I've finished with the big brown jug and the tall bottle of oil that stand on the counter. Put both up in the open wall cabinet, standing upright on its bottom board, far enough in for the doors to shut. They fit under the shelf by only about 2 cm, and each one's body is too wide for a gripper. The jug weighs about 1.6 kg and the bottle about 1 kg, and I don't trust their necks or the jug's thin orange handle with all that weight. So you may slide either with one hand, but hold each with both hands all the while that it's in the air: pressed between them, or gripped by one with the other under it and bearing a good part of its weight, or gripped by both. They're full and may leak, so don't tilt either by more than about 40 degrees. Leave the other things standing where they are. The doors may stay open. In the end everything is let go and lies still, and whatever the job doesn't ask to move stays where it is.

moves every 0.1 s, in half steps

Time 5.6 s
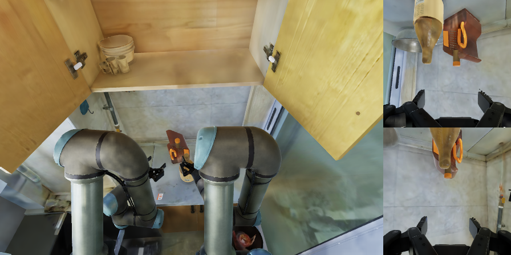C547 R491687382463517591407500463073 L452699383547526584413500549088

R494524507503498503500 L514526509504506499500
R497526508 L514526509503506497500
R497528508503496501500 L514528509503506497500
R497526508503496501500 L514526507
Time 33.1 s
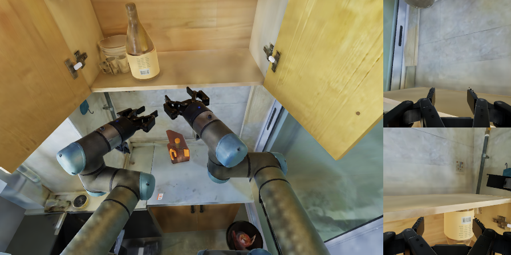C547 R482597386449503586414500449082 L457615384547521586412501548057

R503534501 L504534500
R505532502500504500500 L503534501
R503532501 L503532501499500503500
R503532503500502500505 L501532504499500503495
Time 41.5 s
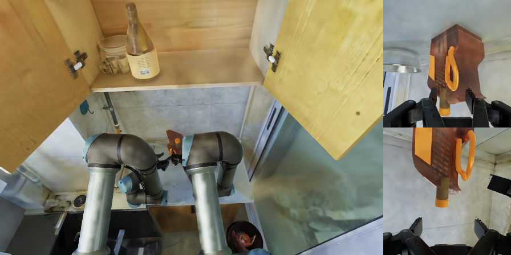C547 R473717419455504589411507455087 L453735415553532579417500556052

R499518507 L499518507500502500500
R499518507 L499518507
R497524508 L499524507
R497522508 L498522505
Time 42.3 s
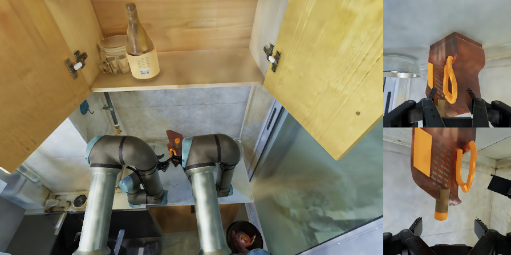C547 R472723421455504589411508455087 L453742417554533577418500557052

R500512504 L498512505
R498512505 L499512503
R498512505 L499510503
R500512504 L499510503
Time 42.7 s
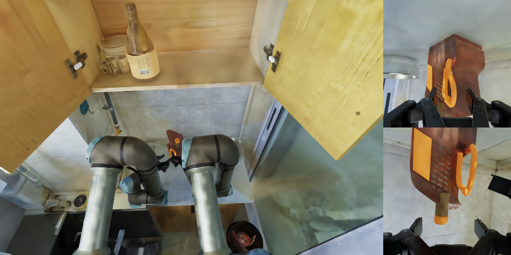C547 R472725422455504589411508455087 L453743417554533577418500557052

R499510503 L498508505
R499508503501500497500 L499508503
R499508503 L499506503
R499508503 L499508503
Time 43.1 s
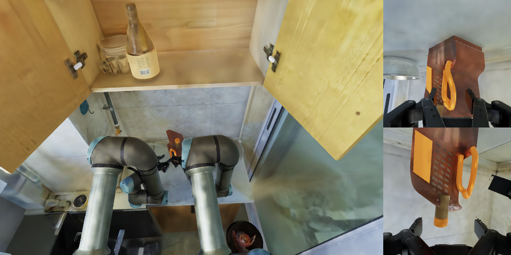C547 R472726422455504589411509455087 L453745417554533578418500557052

R499508503 L499506503
R499506503 L499508503
R501508502 L499506503
R501508502 L499506503
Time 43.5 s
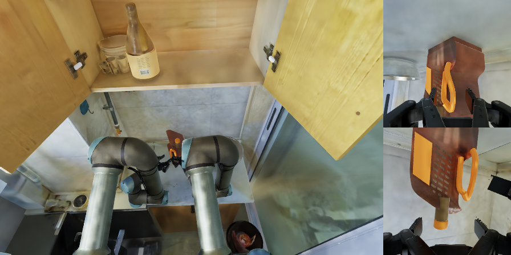C547 R472727422455504589411509455087 L453746418554533578418500557052

R499508503 L498506501
R499506503 L498506501
R499506503 L499506503
R499508503 L499506503500502500500
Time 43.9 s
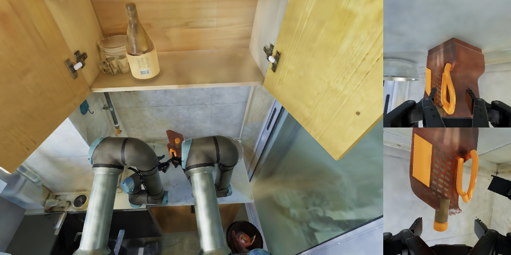C547 R472728423455504589411509455087 L453746418554533577418500557052

R499508503 L499506503
R501506502 L498504501
hold
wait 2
R494502511 L503504507
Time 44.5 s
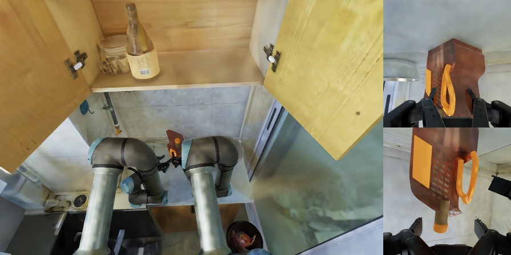C547 R472729423455504589411509455087 L453747418554533577418500558052

R487502522 L508506514
R484502530 L511508517
R487502527 L512506515
R487502522 L510506513
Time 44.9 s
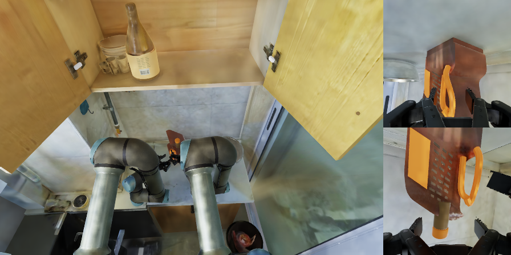C547 R469729428455504589411509455087 L454748421554533577418500558052

R488502520 L510504513
R490502517 L507504512
R491502516 L508504510
R491502514 L506504509
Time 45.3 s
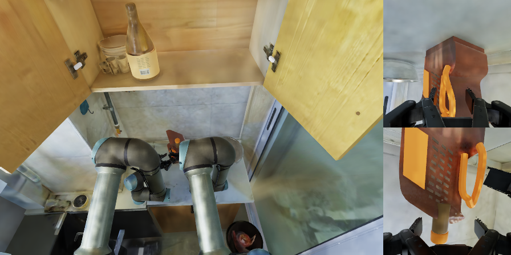C547 R467729431455504589411509455087 L456749423554533577418500558052

R491502514 L507504508
R493502514 L506504509
R494502511 L507504508
R494502511 L505504507
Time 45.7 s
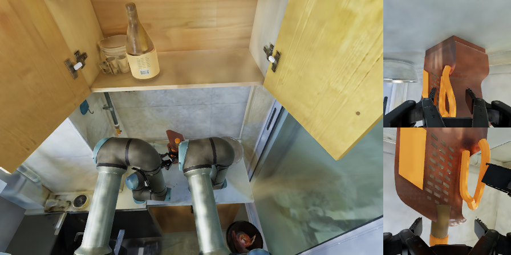C547 R466729433455504589411509455087 L456749424554533577418500558052

R493502509 L505502507
R495502509 L504502505
R497502508 L504502505
R497502508 L504502505
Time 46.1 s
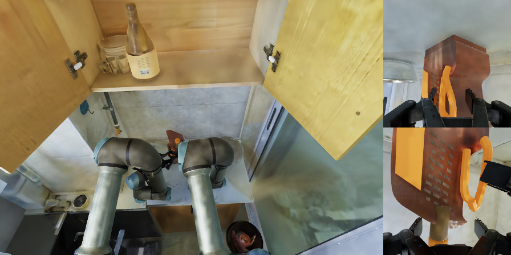C547 R465729435455504589411509455087 L457750425554533577418500558052

R496500506 L504502505
R496500506 L503502503
R496500506 L503502503
R496500506 L501502504
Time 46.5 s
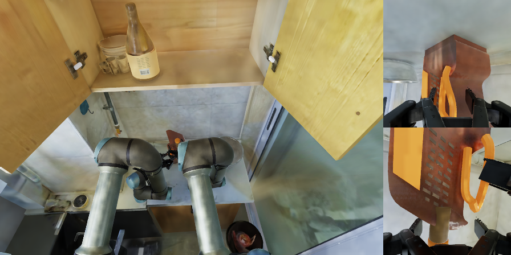C547 R465729436455504589411509455087 L458750426554533577418500558052

R495502504 L503502503
R498502505 L503502503
R498502505 L503502503
R498500505 L501502504
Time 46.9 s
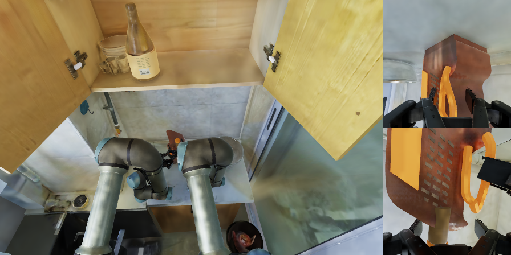C547 R464729437455504589411509455087 L458750426554533577418500558052

R496502506 L501502504
R496502506 L503500503
R496502506 L503500503
R497500503 L503502503
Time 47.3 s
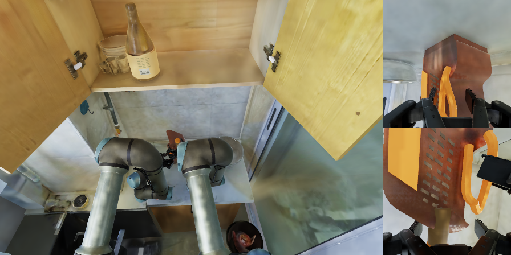C547 R464729438455504589411509455087 L458751427554533577418500558052

R498500501500500500460 L501500504500500500460
R500500500500500500460 L501500502500500500460
R500500500500500500460 L500500500500500500460
R500500500500500500460 L500500500500500500466
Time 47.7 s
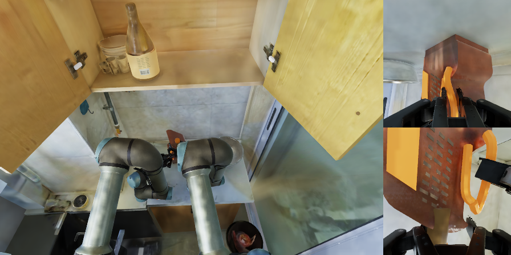C547 R464729438455504589411509455063 L459751427555533577419500558018

R500500500500500500460 L499500503500498500482
R500500500500500500460 L499500503500498500482
R500500500500500500460 L499498503500498500482
L498498501
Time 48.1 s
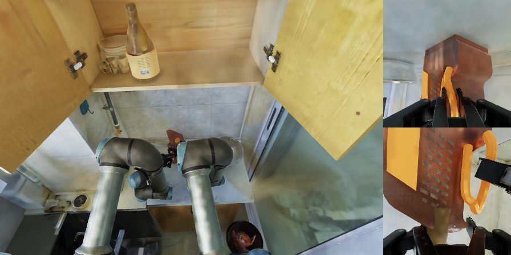C547 R464729438455504589411509455063 L459751427555533577418500558018

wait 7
R501476497 L497474499
R500450494 L499448496503500501490
R502408484503500501490 L499408487
R503388475 L501388480
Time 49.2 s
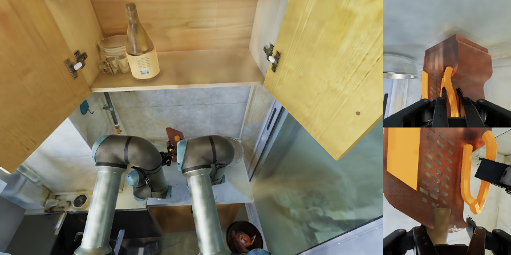C547 R464719436455504589411509455063 L459741425555533577418500558018

R507378458505502502490 L505378464504502500490
R510380449 L507380452
R512384437 L509384441
R511384435502502499490 L510384438
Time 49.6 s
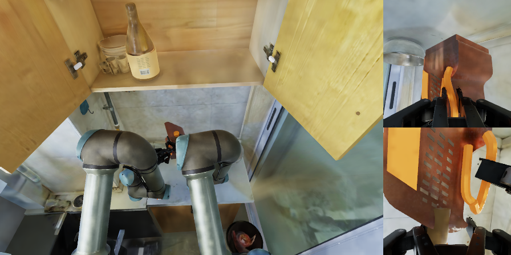C547 R465698426456502590411509456063 L460720415555533577419499559018

R512386433 L509386436503502501490
R512386433502504499490 L507386437
R512386433 L509386436503504501490
R512388433503504501490 L509388436
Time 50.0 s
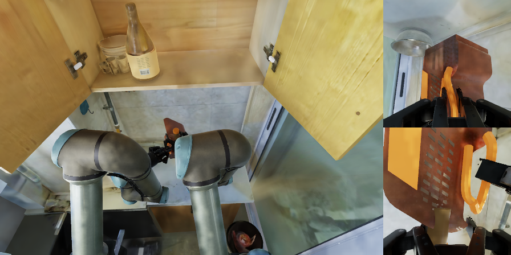C547 R467681415458502591410509458063 L462703405556533576420499560018

R512388433 L509386436
R512388433 L508388434502502499490
R511388431502504499490 L510388434
R512388428 L511388431503504501490
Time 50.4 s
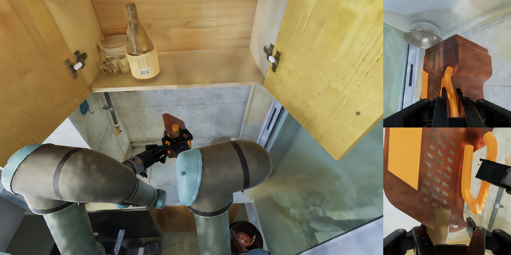C547 R469661403459502591409509459063 L464683393558532575421499561018

R514390426 L512392428
R515394423503502501490 L511394425
R515398419 L512398422502502499490
R516398416503504501490 L513400419502504499490
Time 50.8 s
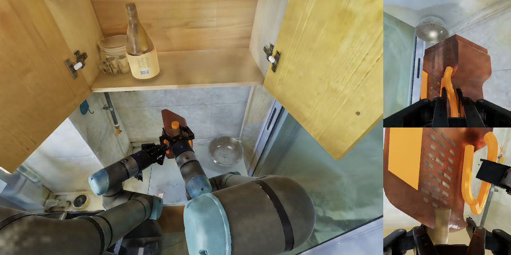C547 R472640387461501592408509461063 L466662377559532574422498563018

R517400413500504500490 L514402417
R517402413500506500490 L514402415502504499490
R517400413 L516402416
R518400415503504501490 L515402419502504499490
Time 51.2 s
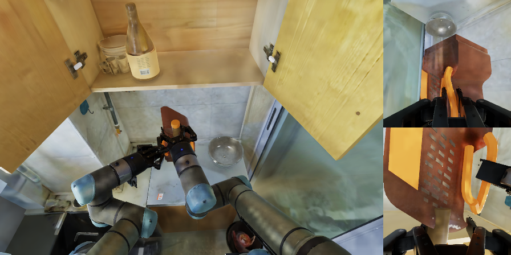C547 R475623371464502593407509464063 L469644361561532572424498565018

R523392428503504501490 L520392432
R524384441503506501490 L521386444502506499490
R529374465503506501490 L524374469502506499490
R529372482502506499490 L526372485502508499490
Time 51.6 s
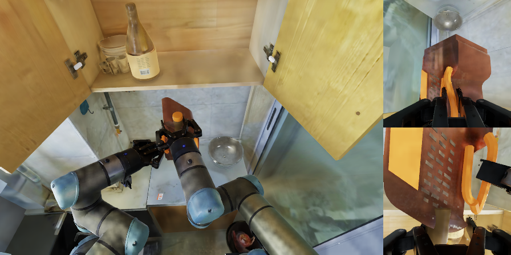C547 R480603362467502594406509467063 L474624353564532570426498568018

R533370496502506499490 L530370499502506499490
R532372498502508499490 L529372502502506499490
R534370499503508501490 L529372503502506499490
R535372501503508501490 L529372503502508499490
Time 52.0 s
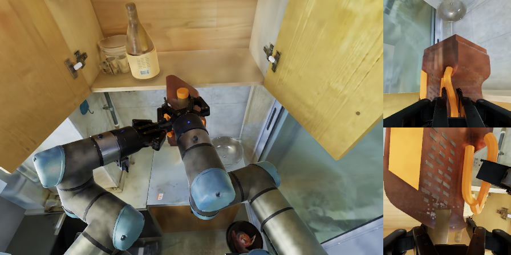C547 R486580362471501596405510471063 L479601353566532568429498571018

R535370501501506502490 L532372505502508499490
R535372501500506500490 L532372505502508499490
R534370499500506500490 L532372505502506499490
R534372499502508499490 L529374503500506500490
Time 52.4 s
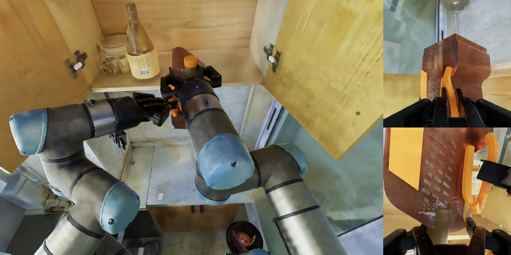C547 R492557363475502597404509475063 L485578354570532564433498574018

R530382499503506501490 L527384502500506500490
R528394500502506499490 L525396503
R516438498 L513440501
R507470497 L504474500
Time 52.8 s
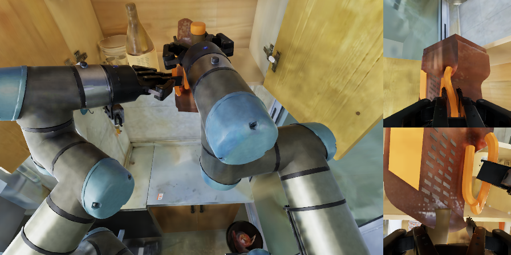C547 R496541363478502598403510478063 L489563354571532563434498576018

hold
R501496497
R501496497
R501496497
R501496497
R501496497
R504496509 L501498513502502499490
R504496522 L503498525
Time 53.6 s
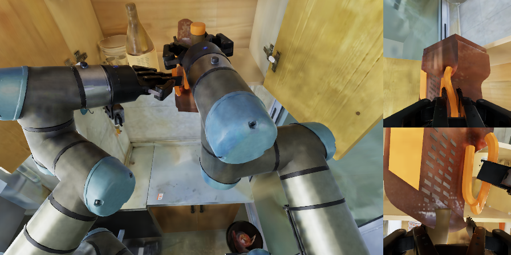C547 R496542364479502598403510478063 L489563356572532562435498576018

R506496530 L504498533
R505494528 L504494531
R506494530 L504496531
R506494530 L504496531
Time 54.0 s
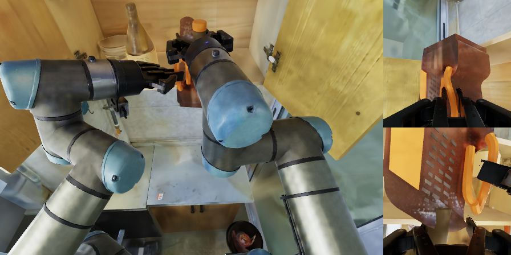C547 R497542371479502598403510478063 L490563362572532562435498576018

R505494528 L504494531
R505492528 L504494531
R503492518 L502494521
R503494518 L502496521
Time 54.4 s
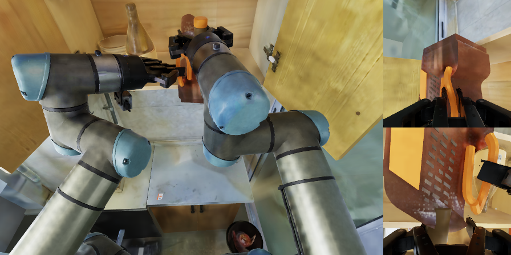C547 R498542376479502598403510479063 L490563367572532562435498576018

R506494519503502501490 L503496523
R506494530 L504496531
R505492528 L504494531
R505492528 L506494530
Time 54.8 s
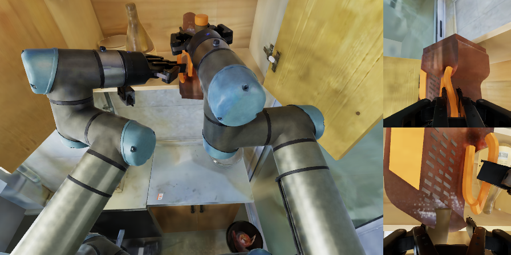C547 R498542380479501598403509479063 L491563372572532562435498576017

R506494530 L506496530500502500490
R506494530 L506496530
R506494530 L504496531
R503492518 L504494520
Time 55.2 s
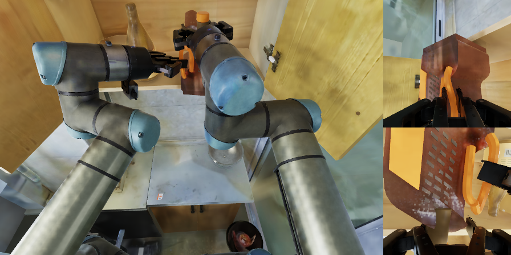C547 R500542387479501598403509479063 L492563378572532562436498576017

R503492518 L504496520
R504492520 L503496523
R505494528 L504496531
R505494528 L504496531502502499490
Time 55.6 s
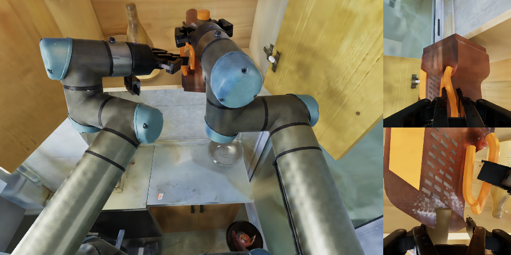C547 R500542391479501598403509479063 L493563383572532561436498577017

R506492530502502499490 L506496532
R506492530 L504496531
R506492530 L506496530
R505494528 L506496530
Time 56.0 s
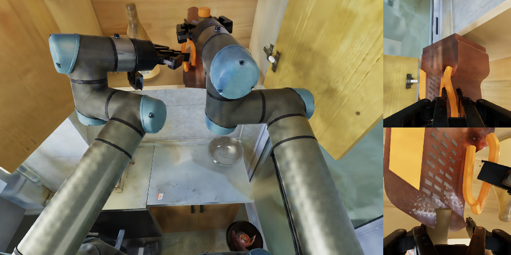C547 R501542397480502598402509480063 L493563389572532561436498577017

R503492518 L504496520
R503492518 L504496520
R504492522 L503496523
R506494530 L506496532
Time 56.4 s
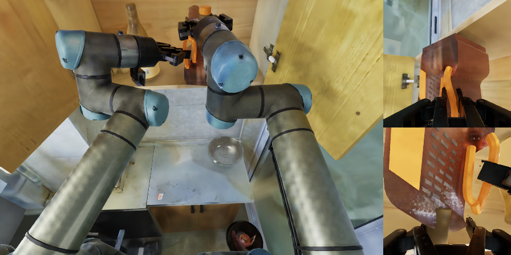C547 R502542402480502598402509480063 L494563393572532561436498577017

R505492528 L506496530500502500490
R505492528 L506496530
R503492529500502500490 L504496531
R503494529 L504496531
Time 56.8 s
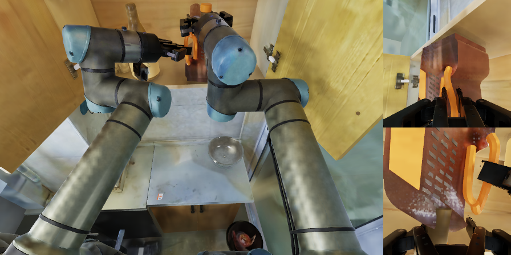C547 R503542408481502598402509481063 L495563399573532561437498577018

R505494528 L506496530
R503494518 L506498519
R502494516 L503498518
R501496514 L502500516
